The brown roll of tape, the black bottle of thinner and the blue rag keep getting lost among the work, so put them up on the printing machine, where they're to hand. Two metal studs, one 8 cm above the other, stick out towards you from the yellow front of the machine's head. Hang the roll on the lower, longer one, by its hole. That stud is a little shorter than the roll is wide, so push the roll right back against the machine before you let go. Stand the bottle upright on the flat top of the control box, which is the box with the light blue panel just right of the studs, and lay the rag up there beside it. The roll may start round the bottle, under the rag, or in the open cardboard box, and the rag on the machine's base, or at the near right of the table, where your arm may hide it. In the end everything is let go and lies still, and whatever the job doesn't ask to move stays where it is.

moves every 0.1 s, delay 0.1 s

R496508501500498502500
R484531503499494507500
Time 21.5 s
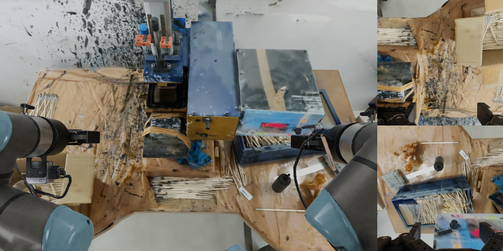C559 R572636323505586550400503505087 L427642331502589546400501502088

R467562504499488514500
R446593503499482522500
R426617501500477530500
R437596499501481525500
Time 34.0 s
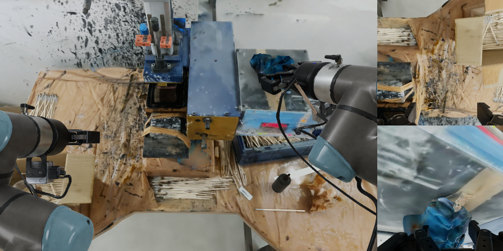C559 R549625367464562570411501455061 L427642331502589546400501502088

hold
hold
hold
hold
R499499499500500500527
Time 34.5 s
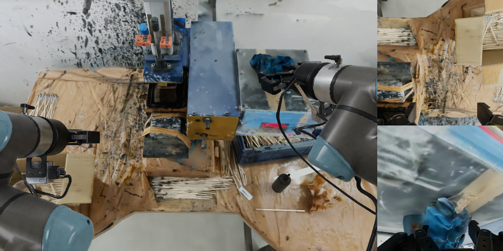C559 R549626368464562570411500455061 L427642331502589546400501502088

R499499499500500500527
R500499499500500500527
R500499500500500500527
R503489495500500500526
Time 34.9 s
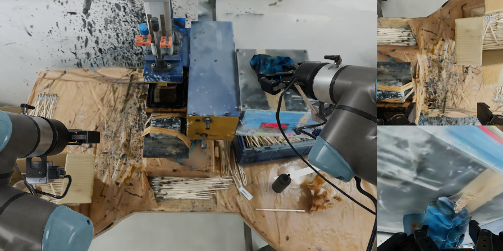C559 R549625368464562570411500455069 L427642331502589546400501502088

R505478491500500500510
R511462478504499496500
R515450467507498492500
R518445454511498486500
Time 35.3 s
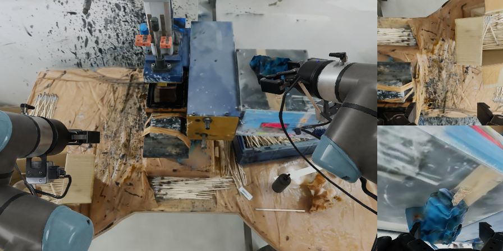C559 R550621365465561571411501454087 L427642331502589546400501502088

R520444444513498482500
R519445436514499479500
R517447432514500477500
R513448429513502475500
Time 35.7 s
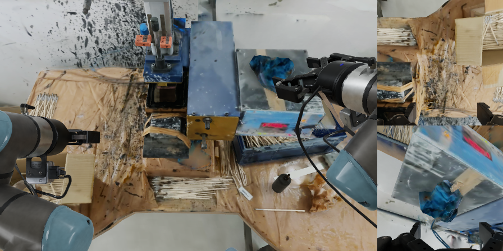C559 R555608352472559576413518454087 L427642331502589546400501502088

R510449428512504474500
R506462445509504480500
R503475463506503486500
R501486480503502492500
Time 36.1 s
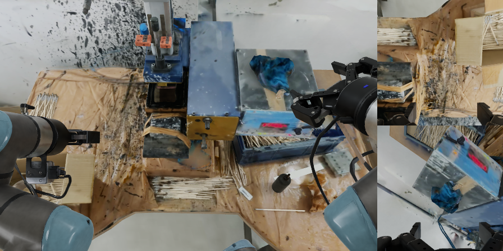C559 R558596336485555582418539458087 L427642331502589546400501502088

R500493490502501496500
R501496496
R501498498
hold
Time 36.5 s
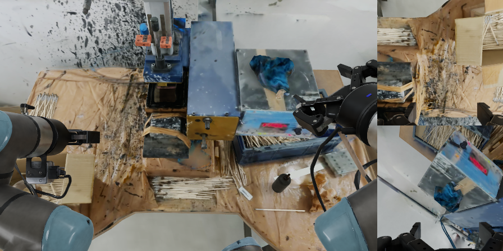C559 R557593332488554583419544460087 L427642331502589546400501502088

hold
hold
hold
R504508502499501501500
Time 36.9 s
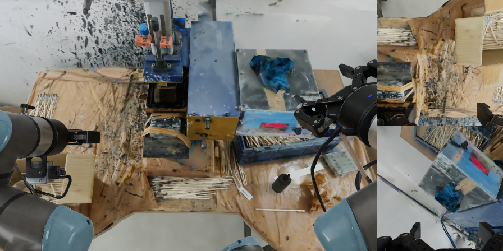C559 R558593332489554584420544461087 L427642331502589546400501502088

R517527503496503502500
R534558504493506505500
R551594503489509508500
R565631499485512511500
R553611498487510509500
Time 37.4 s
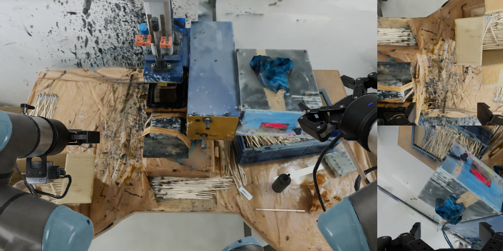C559 R565605333490557581416540462087 L427642331502589546400501502088

R554634491485512511500
R538601491489509508500
R538626483487511511500
R527597486490508508500
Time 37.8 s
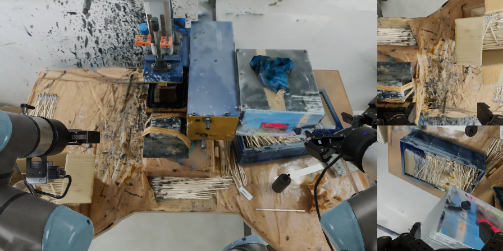C559 R578634332492566575410528466087 L427642331502589546400501502088

R525623478487510511500
R519642470485511512500
R513617474487509510500
R505626468486510511500
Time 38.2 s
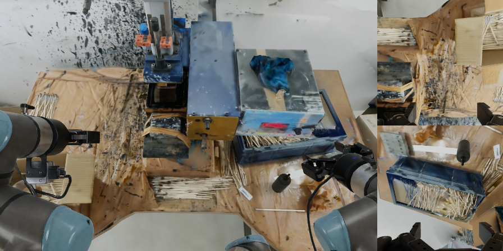C559 R584662327492572569406517471087 L427642331502589546400501502088

R497622466487509511500
R492614466488509511500
R490593472490507509500
R491564480493505507500
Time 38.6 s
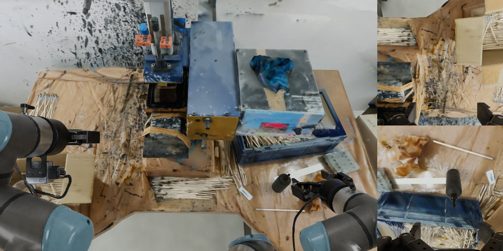C559 R585691319490579561403506478087 L427642331502589546400501502088

R493538488496503504500
R496520493498502502500
R498510497
R499505498
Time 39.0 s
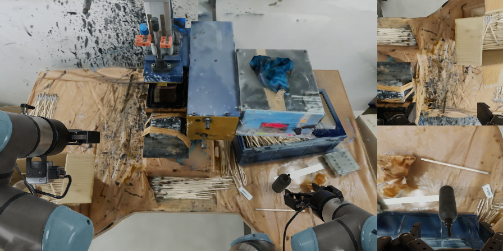C559 R583703315489581558402500481087 L427642331502589546400501502088

R499503499
hold
hold
hold
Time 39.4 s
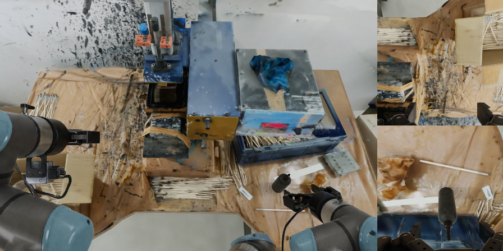C559 R583704315489581558402500481087 L427642331502589546400501502088

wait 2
R501500501
R502504504
R504510508
R505517513
R504524518499499500500
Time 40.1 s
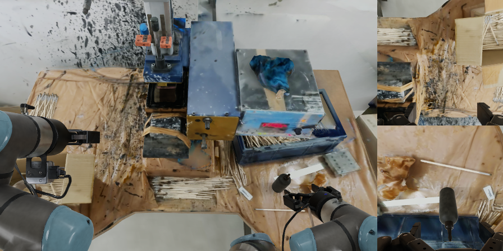C559 R583705316489581558402501481087 L427642331502589546400501502088

R502530522
R499534525
R495537527
R491538527
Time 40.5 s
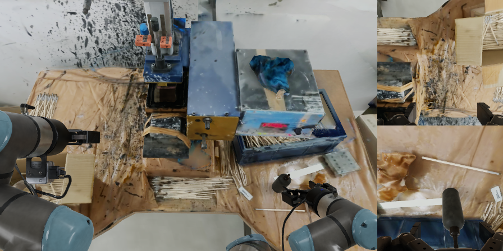C559 R584712321489581557402501481087 L427642331502589546400501502088

R487537525
R485533522
R485528518
R488521513
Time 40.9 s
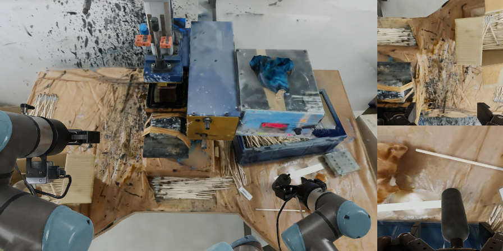C559 R582720327489581557402500481087 L427642331502589546400501502088

R491513508
R494508504
R497504502
R498502501
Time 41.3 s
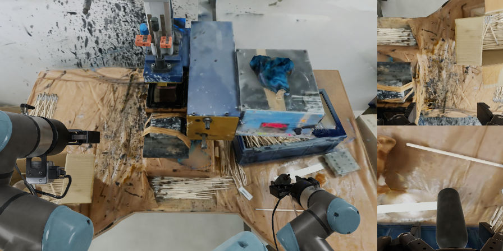C559 R580724329489581557402500481087 L427642331502589546400501502088

hold
hold
hold
R500500500501500501460
